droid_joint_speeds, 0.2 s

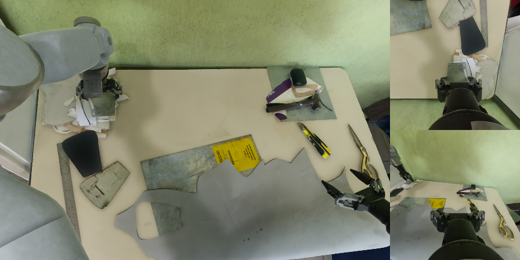R joints -121 72 72 134 21 -33 -38, 301 -343 180, 78 23 -59, 27 -96 -1, 102. L joints -32 -60 120 -65 24 -38 20, 602 311 52, 11 2 -99, -6 100 1, 83. Camera 148 200 853, 39 -20 -90, -9 -98 18

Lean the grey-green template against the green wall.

[0.00, 0.00, 0.00, 0.00, 0.00, 0.00, 0.00, 0.00, -0.03, 0.07, -0.07, -0.12, -0.40, 0.28, 0.25, 0.58]
